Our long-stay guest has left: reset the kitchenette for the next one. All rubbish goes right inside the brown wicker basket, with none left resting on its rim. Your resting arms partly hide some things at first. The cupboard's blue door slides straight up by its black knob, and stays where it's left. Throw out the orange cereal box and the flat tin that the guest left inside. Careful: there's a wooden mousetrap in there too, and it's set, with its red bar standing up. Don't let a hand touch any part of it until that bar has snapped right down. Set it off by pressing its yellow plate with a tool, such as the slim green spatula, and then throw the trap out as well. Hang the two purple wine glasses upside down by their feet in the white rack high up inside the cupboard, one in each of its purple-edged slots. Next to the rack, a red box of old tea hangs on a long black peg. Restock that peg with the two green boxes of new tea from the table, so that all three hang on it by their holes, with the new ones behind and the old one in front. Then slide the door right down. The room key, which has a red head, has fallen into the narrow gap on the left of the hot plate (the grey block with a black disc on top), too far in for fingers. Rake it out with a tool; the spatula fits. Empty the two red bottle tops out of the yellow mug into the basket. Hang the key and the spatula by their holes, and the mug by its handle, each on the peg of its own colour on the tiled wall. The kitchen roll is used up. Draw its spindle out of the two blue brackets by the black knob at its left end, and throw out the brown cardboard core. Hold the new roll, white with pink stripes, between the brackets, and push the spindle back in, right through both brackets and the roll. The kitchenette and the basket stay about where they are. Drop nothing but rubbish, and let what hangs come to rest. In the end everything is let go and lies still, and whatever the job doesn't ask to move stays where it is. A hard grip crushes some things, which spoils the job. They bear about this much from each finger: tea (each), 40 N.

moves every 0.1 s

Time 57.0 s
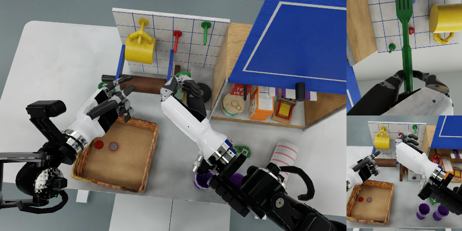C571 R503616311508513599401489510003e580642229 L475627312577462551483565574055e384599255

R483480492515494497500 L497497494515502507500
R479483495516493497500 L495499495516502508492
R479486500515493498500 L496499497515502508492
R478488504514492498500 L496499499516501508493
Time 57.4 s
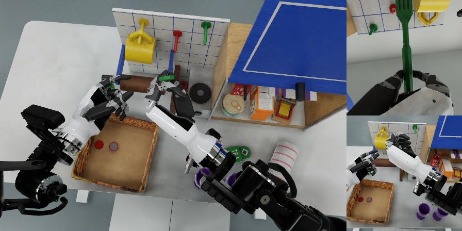C571 R496610309500493600400491499003e580641231 L474625310583460540480546587047e382604252

R478489507515492498500 L497498500517502508495
R487494505509496498500 L499500500516502508494
R496498502 L500499501516502508500
R498498500 L502498501516502508494
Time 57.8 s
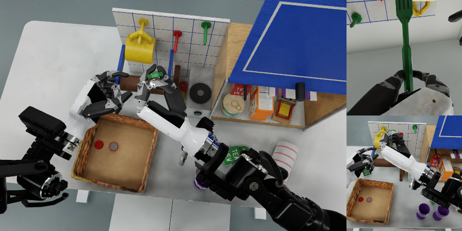C571 R491607311493480598401494492003e578640234 L474623310589462525479516597038e381608250

L502497502516502507495
L503496502517503507500
L504496502517503507500
L506495502517503507500
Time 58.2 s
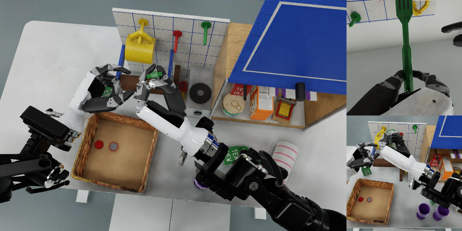C571 R491607311493480598401494492003e578639234 L475621310594467512484488598035e382611251

Re503495503 L507495502517503507500
Re504495503 L509494503516504506500
R502499501 L509494503513504504500
L508495502510503503500
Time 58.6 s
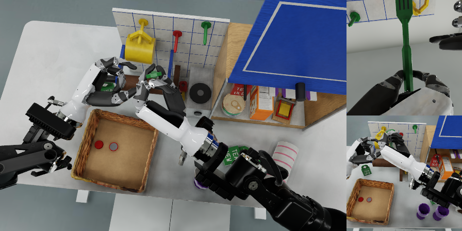C571 R490607311493480598401495491003e579638235 L479618310596473500490467594035e384614252

L507497502507503502500
L506497502506502502500e503511499
L506497501505502502500e502512497
L504499502504502501500
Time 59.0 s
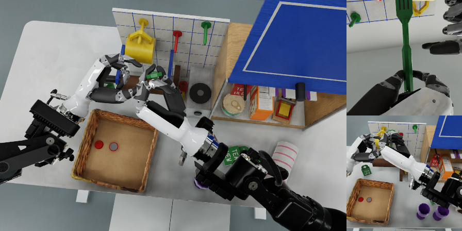C571 R490607311493480598401494492003e579638235 L481617311597476495495458591035e385617252

L505499502504502501500
L506498501505502501500
L504497500503501501500e502509498
L502499500e500508496
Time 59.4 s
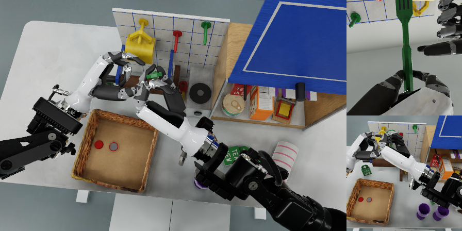C571 R490607311493480598401494492003e579638235 L482616311597477492497454589035e386619252

hold
hold
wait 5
L505499499
L509498499500500499500
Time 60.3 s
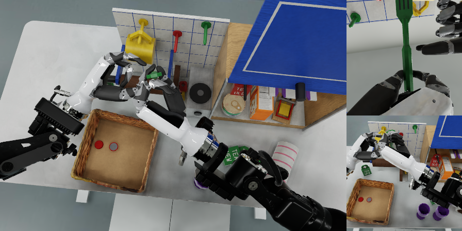C571 R490607311493480598401494491003e579638235 L484616311597477492496454589035e387620252

L510496498
L508497498e504514496
L507498499e503516494
L505500501
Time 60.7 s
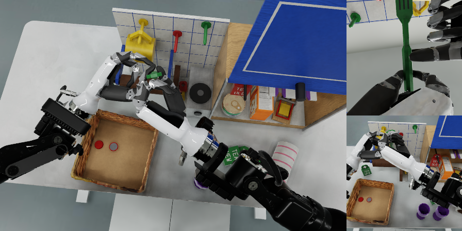C571 R490607311493480598401494491003e579638235 L487615310597477492496454589035e388624251

L506499500
L506498500
L505498499500500500467e503510497
L502499499500500500467e502509496
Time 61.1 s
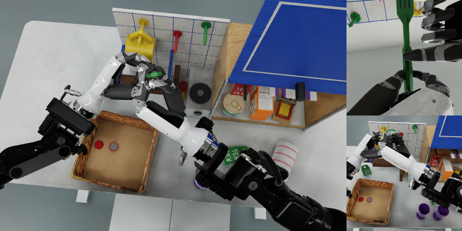C571 R490607311493480598401494491003e579638235 L489615310597477492496454589012e389626251

L499500500500500499491
L500500500500500499491
L500500500500500500491
hold
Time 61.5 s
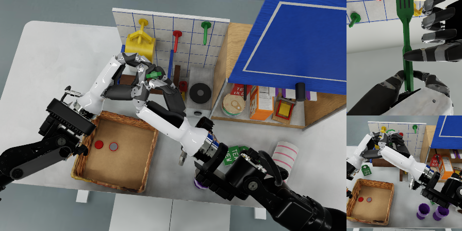C571 R490607311493480598401494491003e579638235 L489615310597476492496454589012e390627251

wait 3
R500500500500500500523
R500500500500500500523
R500500500500500500513
hold
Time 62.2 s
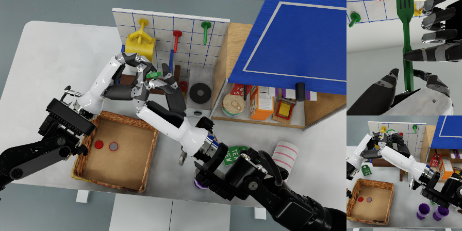C571 R490607311493480598401494491017e579638235 L489615310597476492496454589012e390627251

hold
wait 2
R500499498498502501500
R500498496497504501500
R499497494497504502500
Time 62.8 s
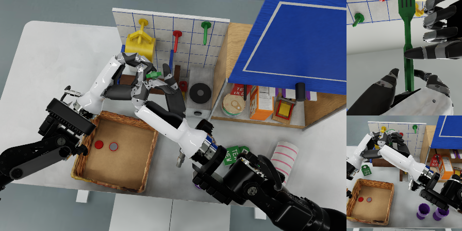C571 R491606310497483598400494496017e578639235 L489615310597476492496454589012e390627251

R498498493497504502500
R498498493497504502500
R498498494497504502500
R498498494497504502500e495497506
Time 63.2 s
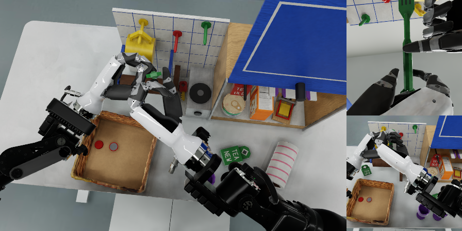C571 R491606308504487599400491503017e575640235 L489615310597476492496454589012e390627251

R498498494497504502500e496495508
R499495494498504501500
R498495494498504501500
R498496495499502502480
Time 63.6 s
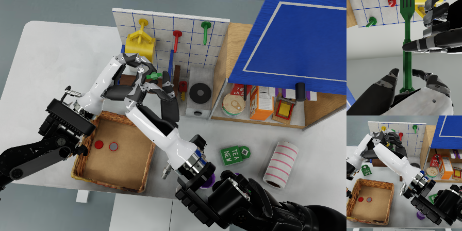C571 R491606307511491599401490510015e573639238 L489614310597476491497454589012e390627251

R497496496500500501480 L499500502
R499498498500500500492e501496504 L498500503
R499498498500499501493 L498500503
R498498498501499501493 L498500503
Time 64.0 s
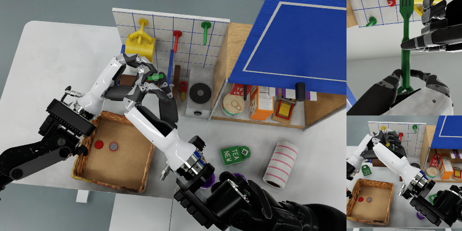C571 R491605307511492599401490510010e573639239 L489614309597476491497454589012e390627251

R498498498 L499500503
R499499498 L499501503
R499499498 L499501503
R499499498 L499501502
R499499498 L499501502
R499499498 L499501502
R498499498 L499501502
R498499499 L499501502
R499499499 L499501502499499500520
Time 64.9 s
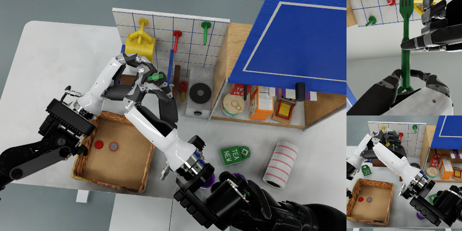C571 R491605307511491599401489510010e573639239 L489614310597476491497454589012e390627251

R499499498 L499501502499499500520
R499499498 L499501502499500500512
L500501499500501500505
hold
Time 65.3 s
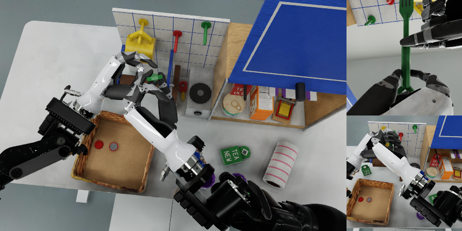C571 R490605306511491599401489510010e573639239 L489615310597476492496455589023e389627251

hold
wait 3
L489501500
L477502500
L467506504499497502500
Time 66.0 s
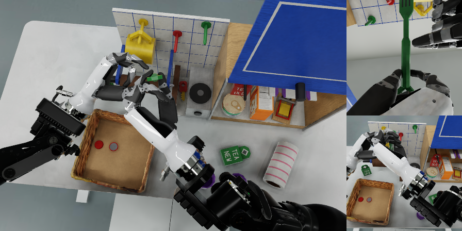C571 R490605306511491599401489510010e573639239 L483615310597476491497454589023e386626248

Re504491507 L464509505498495505500e481493477
Re505489508 L477506503498496504500e488499481
R511499505501503498493 L478509504497495505500
R517506508499504497493 L472512505496493507500
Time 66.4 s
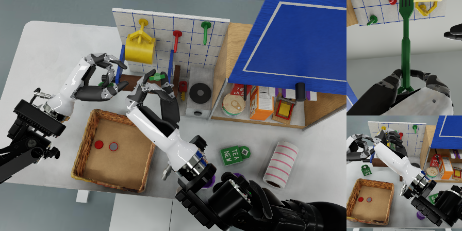C571 R492605307512491599401490511010e575637239 L472618312599483499494457590023e380622241

R519509508499504497493 L470512508497493507500
R522512511498505498493 L472513508497493508500
R525515514498506499493 L470515511497492509500
R526517516498506498493 L471516511497492508500e492491486
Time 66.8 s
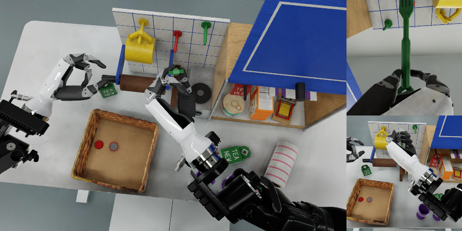C571 R501609312519492598402493518010e580637236 L460624316599495510489459591023e376615236

R522523515496506502493 L470517513497492508500e494494488
R518527514496506506493 L470519513496492509500
R515530513495506507493 L472518513497492509500
R510529511495504506493 L472516514497492509500
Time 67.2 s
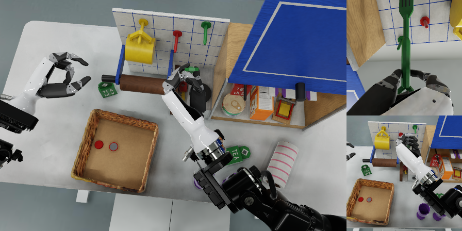C571 R508619317526498596404488526010e580640231 L449631321598507521484462591023e374612233

R505526508496503506493 L471518515497492509500
R503525507497503506493 L472517514497492509500
R501521505498502505493 L472517514497492509500
R501518505499501503493 L471516514497492509500
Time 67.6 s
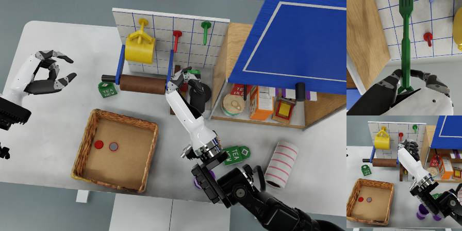C571 R509627320529502596406481529010e577644228 L438638327593521531478463590023e373609232

R501515504 L473514513498492508500
R501510502499501501493 L484507508499496505500
R500507502 L487506506499497503500
R500507503 L486507507499496504500
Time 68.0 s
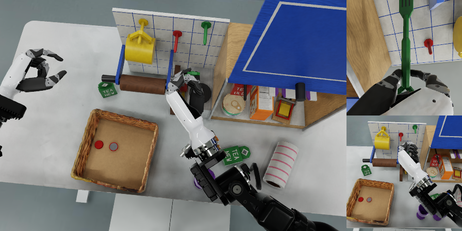C571 R509631321529502596406480529010e576645227 L430642331589528537475463589023e373608232

R501508503 L486508507498496504500
R500506502499500501493 L489505506499497503500
R500505501 L492504505499497502500
R501504501e503495505 L493504504499497502500
